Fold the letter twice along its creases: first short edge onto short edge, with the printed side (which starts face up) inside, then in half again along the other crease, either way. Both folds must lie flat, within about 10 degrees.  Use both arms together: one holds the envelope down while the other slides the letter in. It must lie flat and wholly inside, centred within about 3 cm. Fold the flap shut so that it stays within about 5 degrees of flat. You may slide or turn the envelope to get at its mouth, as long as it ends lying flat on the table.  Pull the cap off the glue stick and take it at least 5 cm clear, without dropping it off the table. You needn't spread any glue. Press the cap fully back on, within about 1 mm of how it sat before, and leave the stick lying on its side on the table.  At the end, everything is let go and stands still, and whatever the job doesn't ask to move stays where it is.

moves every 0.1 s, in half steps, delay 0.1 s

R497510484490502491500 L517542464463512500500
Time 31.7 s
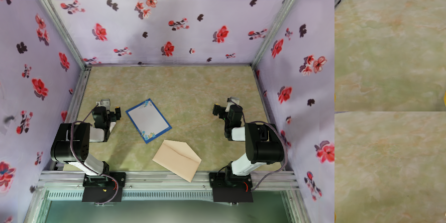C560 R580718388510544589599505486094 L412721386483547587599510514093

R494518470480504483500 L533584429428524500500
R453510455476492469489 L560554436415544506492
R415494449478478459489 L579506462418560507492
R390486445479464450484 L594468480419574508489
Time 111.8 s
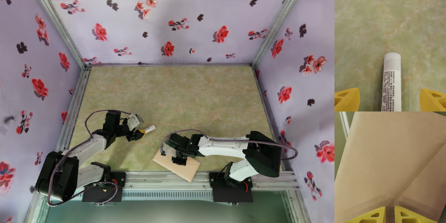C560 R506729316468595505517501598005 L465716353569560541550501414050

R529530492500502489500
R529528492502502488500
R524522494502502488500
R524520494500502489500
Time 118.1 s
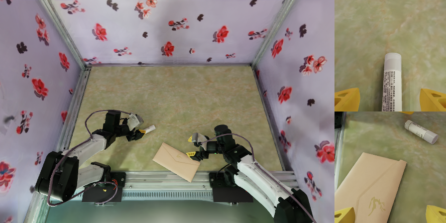C560 R521710324413546517518499598060 L465716353569560541550501414050

hold
hold
hold
hold
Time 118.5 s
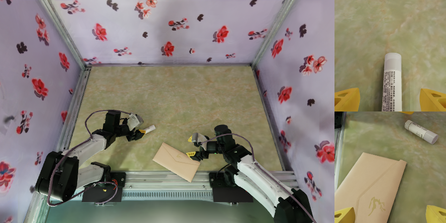C560 R521710324413546517518499598060 L465716353569560541550501414050

done
